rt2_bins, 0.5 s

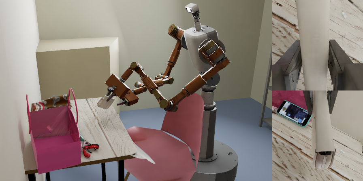R 722 143 114, 81 58 -4, 55 -75 38, 84. L 773 188 144, 64 5 -76, 55 -73 41, 17. Base. Camera 788 1921 829, -11 -93 -34, -99 12 0

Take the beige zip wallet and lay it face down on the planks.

0 109 115 130 129 129 128 0 148 134 119 107 123 129 244 128 128 128
